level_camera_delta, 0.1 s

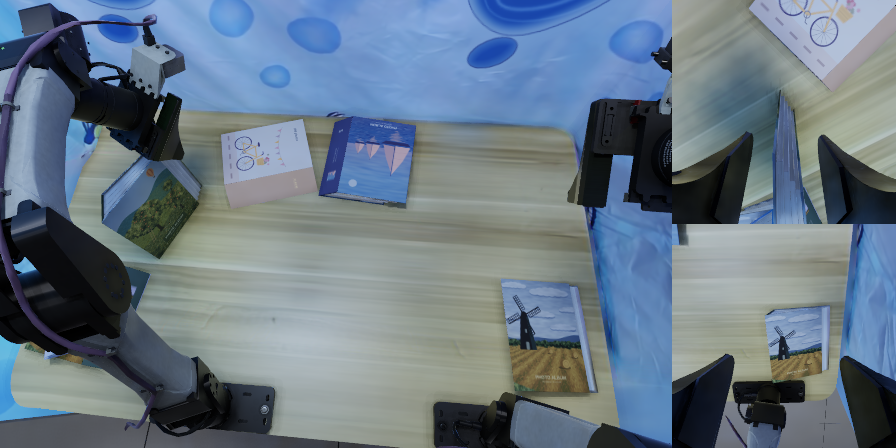R 296 416 195, 6 88 46, 99 -1 -11, 87. L -306 560 370, 34 87 37, 80 -6 -59, 54. Camera 723, -4 93 37, 100 4 0

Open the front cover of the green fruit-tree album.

R500500500 L499499499501500500501
